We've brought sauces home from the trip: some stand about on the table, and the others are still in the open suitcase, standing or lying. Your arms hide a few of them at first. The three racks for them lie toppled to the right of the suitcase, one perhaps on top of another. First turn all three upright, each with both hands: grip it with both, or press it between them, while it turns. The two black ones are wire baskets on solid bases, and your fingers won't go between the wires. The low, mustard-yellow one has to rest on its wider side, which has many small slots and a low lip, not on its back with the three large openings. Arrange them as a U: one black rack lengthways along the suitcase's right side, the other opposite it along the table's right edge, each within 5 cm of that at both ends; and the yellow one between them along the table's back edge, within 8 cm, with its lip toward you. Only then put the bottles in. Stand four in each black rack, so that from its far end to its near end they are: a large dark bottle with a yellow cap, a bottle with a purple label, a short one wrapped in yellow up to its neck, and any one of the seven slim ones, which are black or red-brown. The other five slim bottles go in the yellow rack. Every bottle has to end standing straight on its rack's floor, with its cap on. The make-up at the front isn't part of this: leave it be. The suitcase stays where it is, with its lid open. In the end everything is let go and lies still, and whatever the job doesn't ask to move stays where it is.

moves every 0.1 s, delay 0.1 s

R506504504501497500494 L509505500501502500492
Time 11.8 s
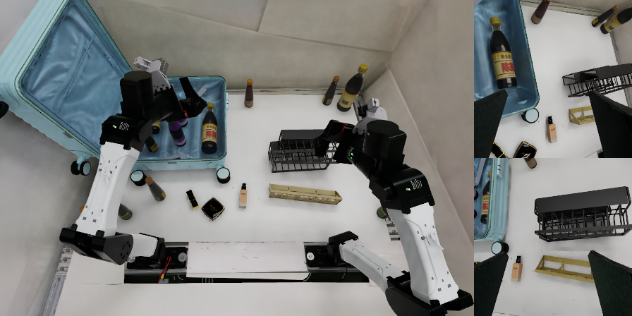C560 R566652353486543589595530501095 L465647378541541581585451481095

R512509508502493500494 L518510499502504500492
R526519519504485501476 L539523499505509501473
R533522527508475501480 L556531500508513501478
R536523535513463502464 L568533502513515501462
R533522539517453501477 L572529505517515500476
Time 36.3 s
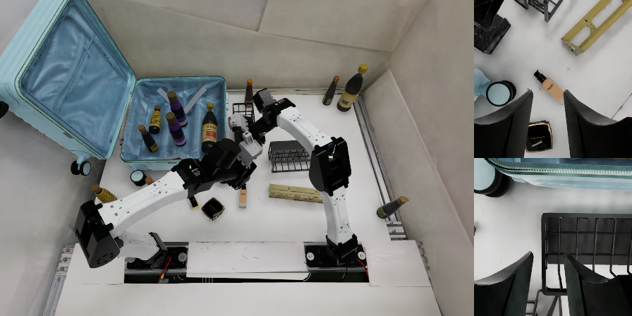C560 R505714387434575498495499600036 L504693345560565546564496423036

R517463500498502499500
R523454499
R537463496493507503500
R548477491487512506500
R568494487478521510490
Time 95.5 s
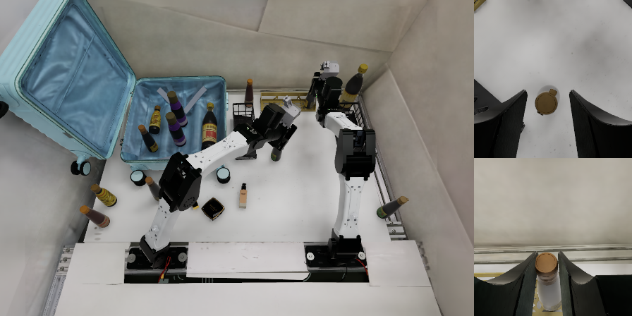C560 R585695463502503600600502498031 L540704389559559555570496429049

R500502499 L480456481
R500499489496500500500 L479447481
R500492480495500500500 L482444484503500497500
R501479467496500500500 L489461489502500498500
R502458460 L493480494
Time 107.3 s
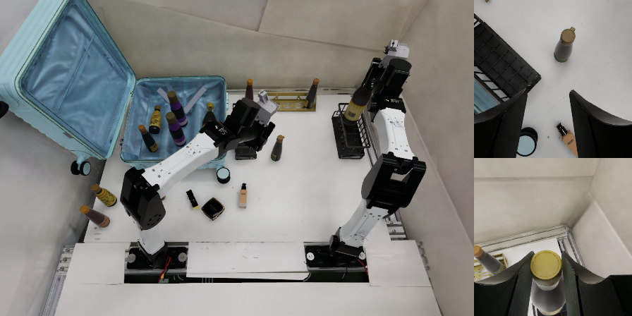C560 R622661431528515595596501472032 L515682376554560559575497434049

R503500513506500499490 L410463480499481500500
R503506516505500499490 L410473478496481501500
R504518518 L410476476495481502500
R503523516 L412475475495481502505
R502523512 L414474473495482501505
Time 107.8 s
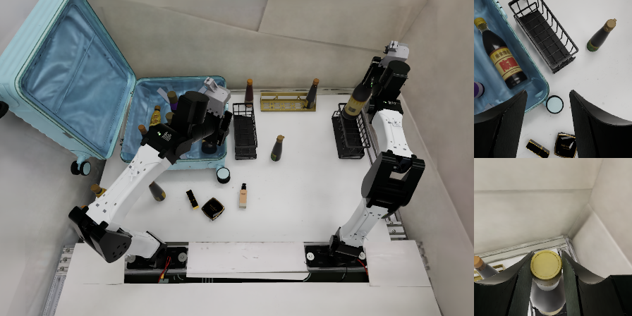C560 R623659434528506596596501472032 L482663370543554573587496451050

R501518507497500501490 L431479476495486501500
R501512505 L447481479496490501500
R502509504 L472488484496496500500
R502508503 L487496488496500501500
R501505502499500501517 L495499492497501500500
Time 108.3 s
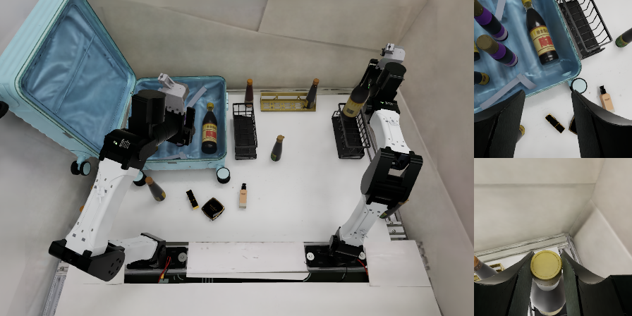C560 R623663436527508596596501472032 L460656364529555578595496468054

R501501501500500501517 L497498494
R500498500500500501516 L497496495
R500510497495500502500 L497496496
R499525495489500503500 L497496496
R499531495488500503500 L498495498
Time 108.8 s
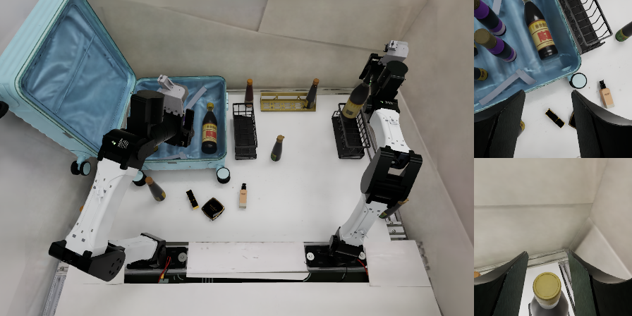C560 R624656438528497596596502473048 L459656363530557576594496467054

R499530495488500503500 L499496498
R499529495488500503500 L499497499
R499528495489500503500
R497516487490500503500
R495503479492500502500
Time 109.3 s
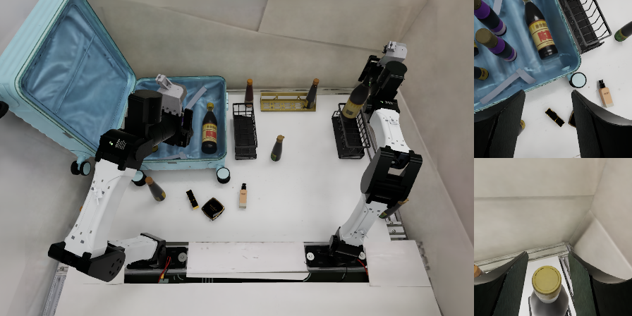C560 R624659437528503596596502472048 L459655362530557576594495467054

R491486467494500502500
R488470460497500501500
R478482460498497501500
R470502464497494501500
R453536467495489501500
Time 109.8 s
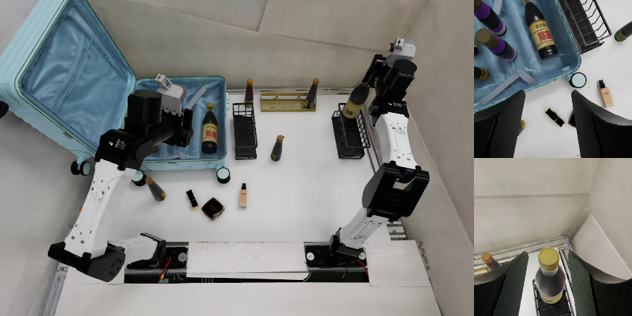C560 R620649424527504596596502473048 L459655362530557576594495467054

R440556470495484501500
R431560468497481500500
R428549467501480499500
R429535467506480499500
R430530467508480499500
